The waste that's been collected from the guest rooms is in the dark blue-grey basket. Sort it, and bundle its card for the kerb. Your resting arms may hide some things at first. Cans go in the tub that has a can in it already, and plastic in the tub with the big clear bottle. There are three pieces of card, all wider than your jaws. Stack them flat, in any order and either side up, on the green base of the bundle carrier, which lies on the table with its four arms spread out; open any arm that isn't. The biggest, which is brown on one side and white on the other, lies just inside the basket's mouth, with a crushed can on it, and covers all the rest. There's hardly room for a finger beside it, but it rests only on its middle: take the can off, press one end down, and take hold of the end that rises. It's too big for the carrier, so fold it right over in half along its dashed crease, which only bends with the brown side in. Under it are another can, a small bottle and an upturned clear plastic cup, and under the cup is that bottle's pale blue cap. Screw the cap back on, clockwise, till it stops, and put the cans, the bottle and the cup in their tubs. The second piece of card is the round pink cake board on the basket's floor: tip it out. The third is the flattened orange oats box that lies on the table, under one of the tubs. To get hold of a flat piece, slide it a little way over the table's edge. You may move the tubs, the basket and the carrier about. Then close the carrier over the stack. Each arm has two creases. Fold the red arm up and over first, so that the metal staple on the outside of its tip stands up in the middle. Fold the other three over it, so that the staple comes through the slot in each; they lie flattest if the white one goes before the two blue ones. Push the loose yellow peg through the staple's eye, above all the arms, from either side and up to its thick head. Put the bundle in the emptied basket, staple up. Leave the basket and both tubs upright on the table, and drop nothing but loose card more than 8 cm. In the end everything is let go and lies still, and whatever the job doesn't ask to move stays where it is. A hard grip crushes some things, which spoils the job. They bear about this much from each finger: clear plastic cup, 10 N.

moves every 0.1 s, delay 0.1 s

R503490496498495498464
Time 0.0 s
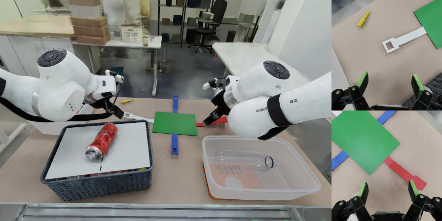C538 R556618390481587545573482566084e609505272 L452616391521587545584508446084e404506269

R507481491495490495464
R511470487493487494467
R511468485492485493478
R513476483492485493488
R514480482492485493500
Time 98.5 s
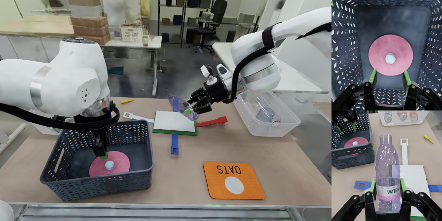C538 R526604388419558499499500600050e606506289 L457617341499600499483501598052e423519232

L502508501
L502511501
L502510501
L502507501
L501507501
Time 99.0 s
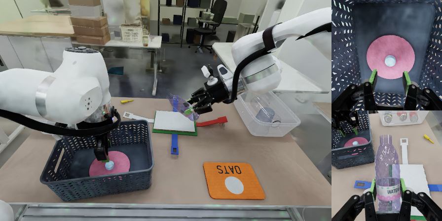C538 R526604387418558499499500600050e606506289 L457622341499600499483501599052e423518234

L501507501
L502507501
L502504501
L502501501
hold
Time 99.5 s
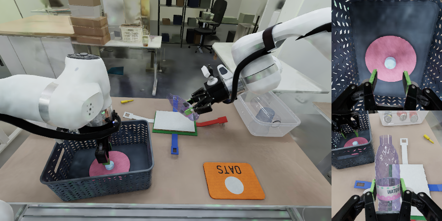C538 R526604387418558499499500600050e606506289 L457624341499600499483501599052e423517235

hold
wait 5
L499510499
L498518499
L498521499
L499515500
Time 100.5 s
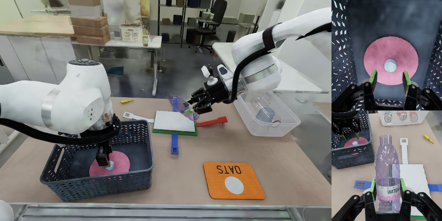C538 R526604387419558499499500600050e606506289 L457629341500600499483501599052e423516237

L500510500
L500509501
L499508501
L499508501
L499508500
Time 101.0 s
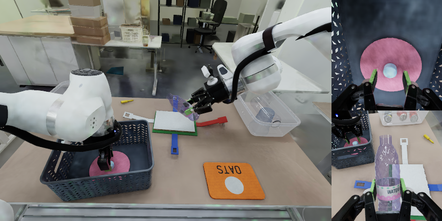C538 R526604387419558499499500600050e606506289 L457634341500600499483501599052e424515241

L500508500
L499506501
L499503501
hold
hold
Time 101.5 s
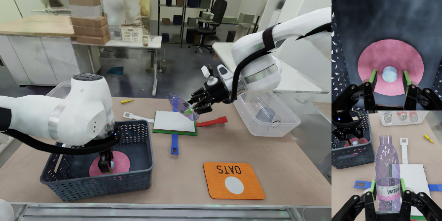C538 R526604387419558499499500600050e606506289 L457637341500600499483501599052e424514243

hold
L500500500501500500460
L500499500501500500460
L499499500500500500460
L499500499500500500461
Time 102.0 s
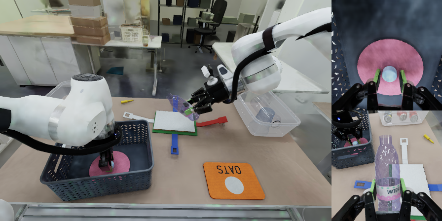C538 R526604387419558499499500600050e606506289 L457637341500600500483500599035e424514242

L500500500500500500470
L500500500500500500470
L500484500500500500470
L500468500
L500448499
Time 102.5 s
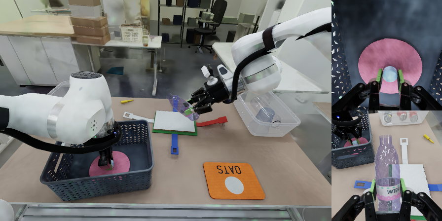C538 R526604387419558499499500600050e606506289 L457633341500600500483500599030e424515240

L499443498
L499442500
L500443501499499500490
L507448510498495496490
L512452518496493492490
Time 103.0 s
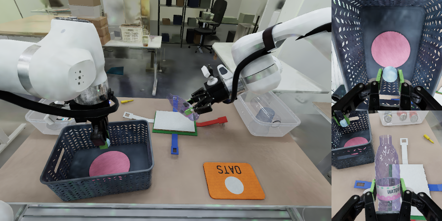C538 R526604387419558499499500600050e606506289 L459604342502600500482500598030e422520230

L517468524495492490490
L519480525495492490490
L521488525495491490490
L520489526496491490490
L520489527496491490490
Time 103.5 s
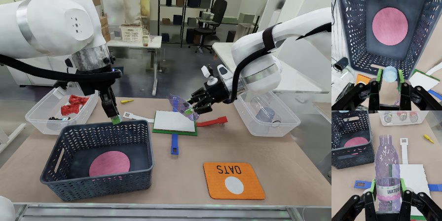C538 R526604387419558499499500600050e606506289 L468590354521598494468513594030e422513244

L521490527495491489490
L521489527495491489490
L520490528495491489490
L521489527496491489490
L521489526496491489490
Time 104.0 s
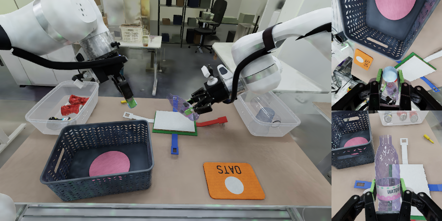C538 R526604387419558499499500600050e606506289 L479584368542590491457528586030e420509260

L520490527496490490490
L520490527495490490490
L522490527495491489490
L521490527496492489490
L512495517498495494490
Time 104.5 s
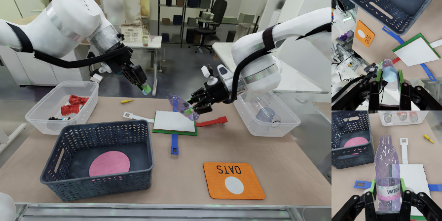C538 R526604387419558499499500600050e606506289 L490579381561579493451545575030e417507272

L513500511497494494490
L517502509496492492490
L519505511497493492490
L514508507498495494490
L511506503499497496490
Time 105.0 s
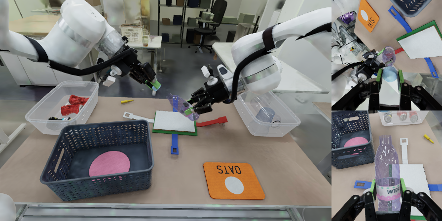C538 R526604387419558499499500600050e606506289 L498579387571570496449555566030e416507279

L508507500499497497490
L507506501499497497490
L506505501499498497490
L506505501499498498490
L506505501499498498490
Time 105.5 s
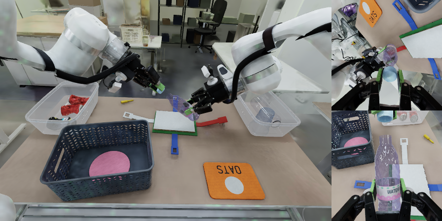C538 R526604387419558499499500600050e606506289 L502582388576565499450559563030e416507280

L506505501499498498490
L503504501
L501501501
hold
hold
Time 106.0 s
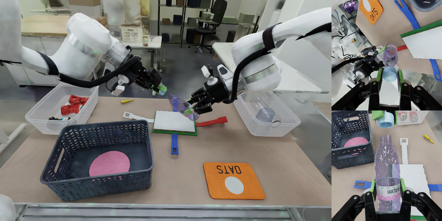C538 R526604387419558499499500600050e606506289 L504583388577564499450561561030e416507281

L502503500
L504505499
L504505500
L504505500
L504505500
L505506500
L505505501
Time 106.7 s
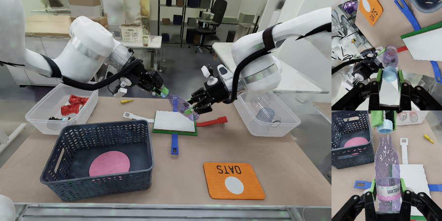C538 R526604387419558499499500600050e606506289 L506586387577564499450561561030e416507282

L505505501
L506505501
L506505501
L506506501
L505506501
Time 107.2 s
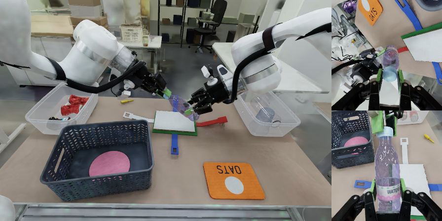C538 R526604387419558499499501600050e606506289 L508587387577564499450561561030e416508283

L504505501
L500500500
L500500500
hold
hold
